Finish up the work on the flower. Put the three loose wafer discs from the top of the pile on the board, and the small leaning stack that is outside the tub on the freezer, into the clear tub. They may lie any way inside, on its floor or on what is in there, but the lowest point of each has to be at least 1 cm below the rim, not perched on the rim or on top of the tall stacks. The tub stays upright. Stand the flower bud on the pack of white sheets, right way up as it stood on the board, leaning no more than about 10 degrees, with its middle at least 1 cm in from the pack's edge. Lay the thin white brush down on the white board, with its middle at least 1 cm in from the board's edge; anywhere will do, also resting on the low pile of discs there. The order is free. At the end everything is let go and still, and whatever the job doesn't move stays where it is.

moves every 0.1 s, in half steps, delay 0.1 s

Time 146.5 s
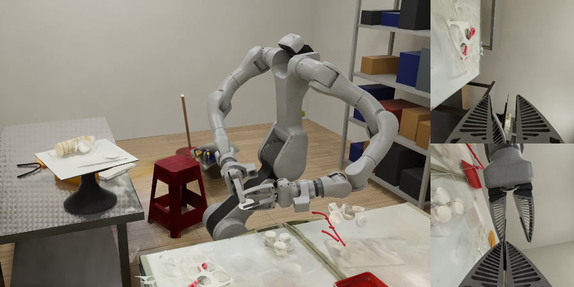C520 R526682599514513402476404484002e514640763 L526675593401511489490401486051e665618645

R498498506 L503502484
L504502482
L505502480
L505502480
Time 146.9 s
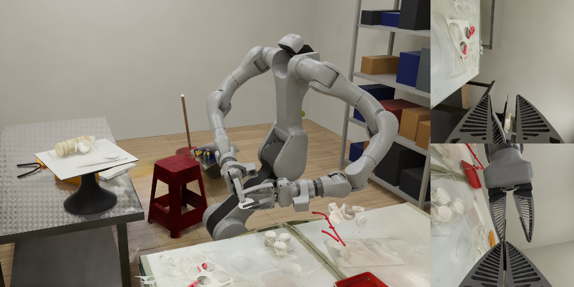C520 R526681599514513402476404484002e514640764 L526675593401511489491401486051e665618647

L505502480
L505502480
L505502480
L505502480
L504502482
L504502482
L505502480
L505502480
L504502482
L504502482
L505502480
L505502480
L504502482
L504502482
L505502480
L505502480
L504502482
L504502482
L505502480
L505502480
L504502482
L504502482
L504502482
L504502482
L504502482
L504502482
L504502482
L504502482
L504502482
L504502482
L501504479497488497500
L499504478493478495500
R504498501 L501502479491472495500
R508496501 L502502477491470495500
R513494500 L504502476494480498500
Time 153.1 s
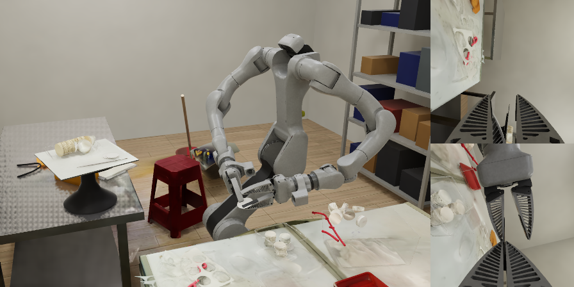C520 R525682601514509401472405487002e513640765 L525675595404513474490401487051e668621658

R496502501493500514500 L505500485
R496502501503498516498 L505500487
R496502501510496514497 L505500487
R496500501514496507497 L505498487
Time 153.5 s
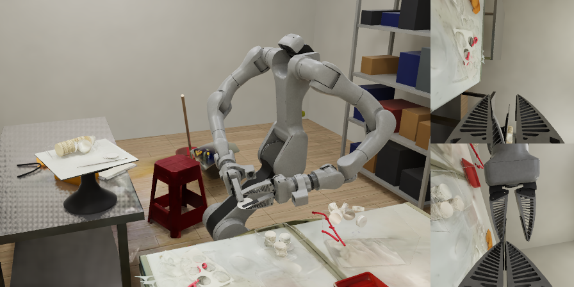C520 R525682601514510402481403487003e513640765 L525675594404513474490401487051e668621658

R496500501519498500497 L503498486
R494498500513500492498 L503498486
R494496500507502486498 L502496488
R494496500497504484498 L502496488
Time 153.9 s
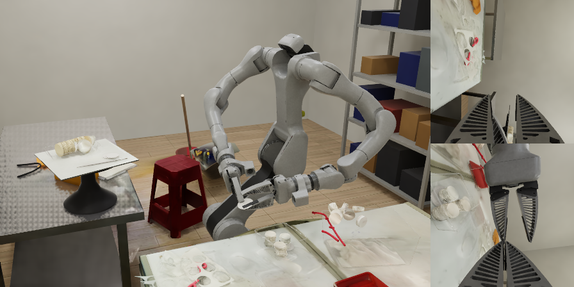C520 R525682601516519403477405478002e511638765 L525676594404514474489401487051e669621658

R494496500491506484498 L502496488
R494500500486506493499 L503498486
R496500501483506500499 L503498486
R496500501487504508499 L502498488
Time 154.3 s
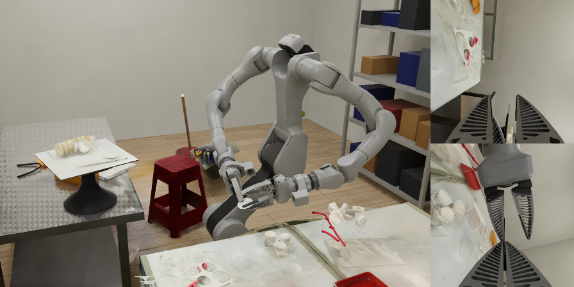C520 R525682601514509401472405487002e513640765 L525675594404513474490401487051e668621658

R496500501493500514498 L502498488
R494500500502498518498 L504498489
R494500500509496516498 L502498488
R494500500514496507497 L502498488
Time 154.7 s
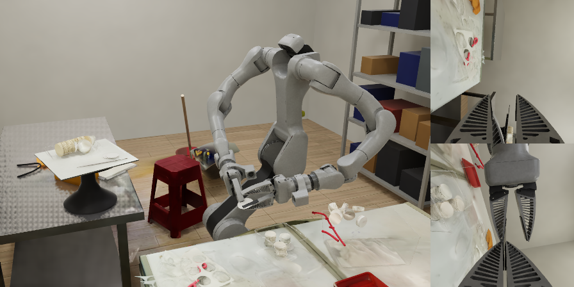C520 R525682601514511402481403487003e513639765 L525675594404513474490401487051e669621658

R494500500517496500497 L502498488
R494498500514500490498 L502496488
R494496500507502486498 L502494488
R494496500497504484498 L501494490
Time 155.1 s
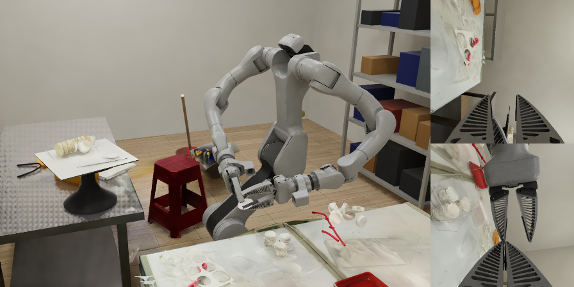C520 R525683601516519403477405478002e510637765 L525676594404514474489401487051e669621658

R494496500490506486498 L501496490
R494498500490504499499 L502496488
R494500500494502511499 L502496488
R494500500497500509499 L502498488
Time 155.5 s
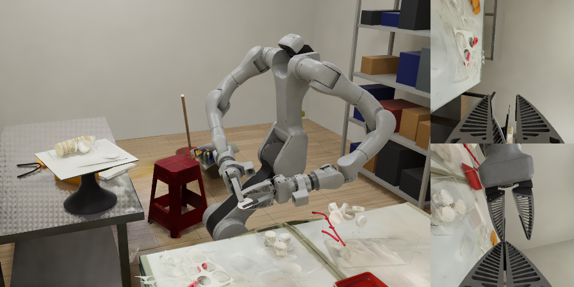C520 R525682601515513402475405483002e512639765 L525675594404513474490401487051e669621658

R494500500 L502498488
R494500500 L502498488
R494500500 L502496488
R494498500 L502496488
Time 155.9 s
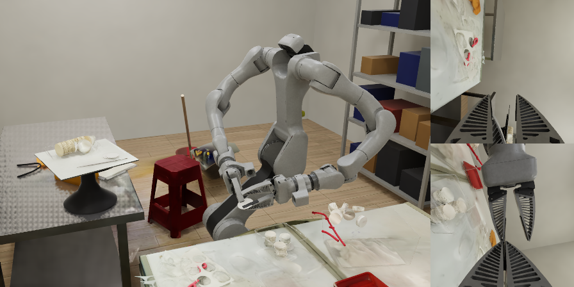C520 R525682601515513402476404484002e512639765 L525675594404513474490401487051e669621658

R494498500 L501496490
R494500500 L501496490
R494500500 L502496488
R494500500 L502498488
R496500501 L501498490
R496500501 L504498489
R496500501 L502498488
R494500500 L501498490
R494500498500502500514 L501498490
R498500495500502500508 L501498490
R498500495500502500505 L503498491
R499502496 L499494497
L498494499
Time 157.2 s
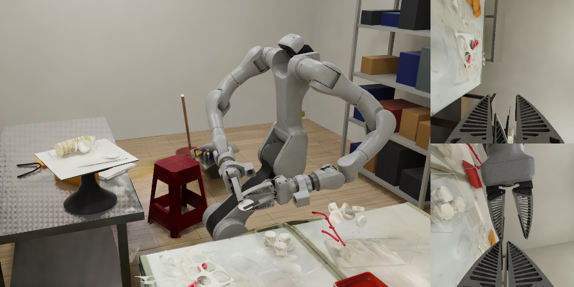C520 R525682601515512402477404484010e512639765 L526676592405514473489401487051e669621658

R501502498 L497494501
R501502496 L497496501
R502502494 L497496501
R502502494 L499496502
R502502494
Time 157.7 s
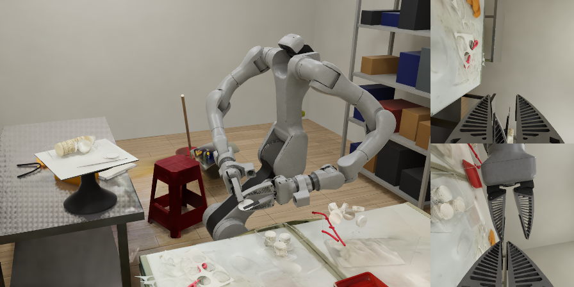C520 R525682600514512402477404484009e513639764 L526676592405514473489401487051e668621658

R502502494
R502502494
R502502494
R500500494
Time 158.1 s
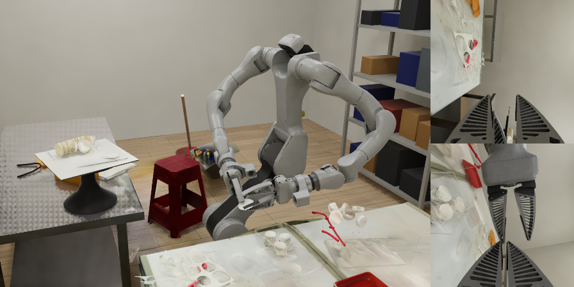C520 R525682599514513402477404484009e513639763 L526675592405513473490401487051e668621658

R501500496
hold
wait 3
R499500496
R501500496
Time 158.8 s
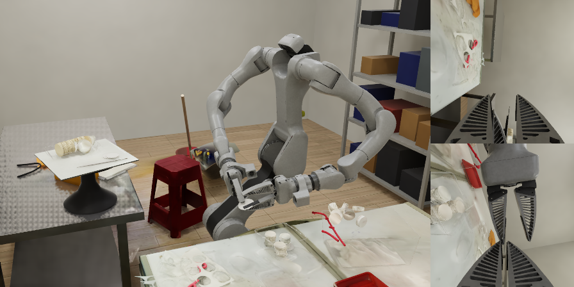C520 R526682599514513402476404484009e514639762 L526675592405513473490401487051e669621658

R503500497
R503500497
R504498495
R504500495
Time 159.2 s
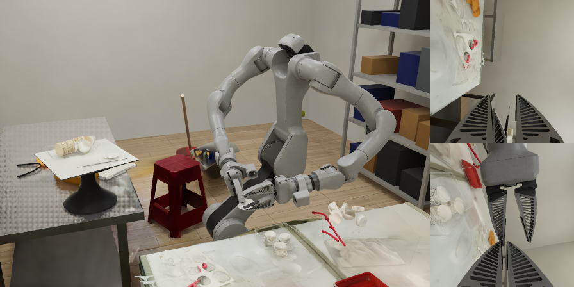C520 R526682598514513402476404484009e514639762 L526675592405513473490401487051e669621658

R501500498500500500491
R498502499502500501491
hold
hold
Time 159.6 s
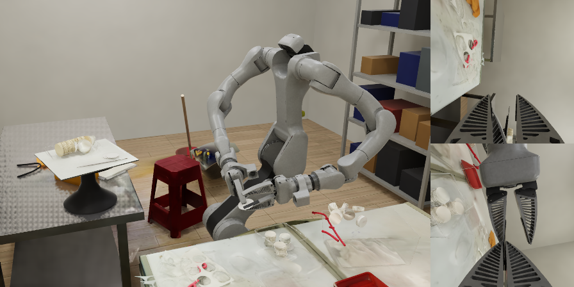C520 R527682597515513402476404484002e514639761 L526675592405513473490401487051e669621658

hold
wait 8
L498502499498494499500
L497502497497488497500
L498502495495486496500
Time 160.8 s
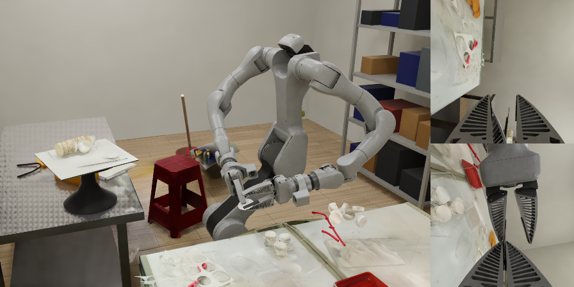C520 R526682598514513402477404483002e514639762 L526675592406514469490401487051e669622660

R504498499 L500500494494486498500
R506498500 L501502492494484498500
R506498500 L500502489495484496500
R508496501 L500502487495484496500
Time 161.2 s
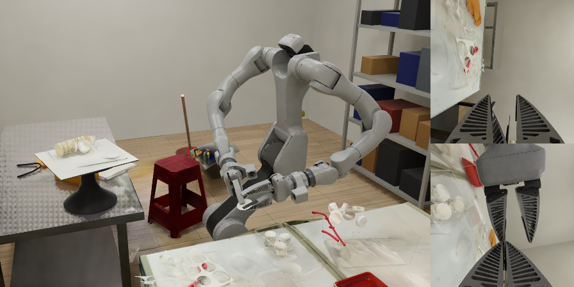C520 R525683598513514402477404483003e514639762 L525676592409514460490401488051e668625667

R511496500 L501500485493484495500
R513496498 L503500484495488496500
R515494499 L505500485496494499500
R517494500 L505500487
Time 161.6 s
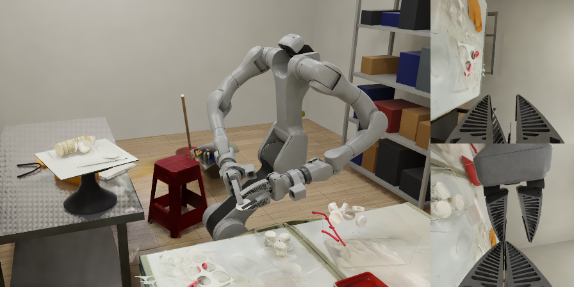C520 R524683597513514402477404483003e514639762 L525676592412515455489401489051e667627671

R517496500 L505502487
R517496500 L505502487
R517496500 L505502487
R516496502 L505502487
R516496502 L505502487
R517496500 L505502487
R517496500 L505502487
R516496502 L505502487
R516496502 L505502487
R517496500 L505502487
R511498493 L505502487
R507500487 L505502487
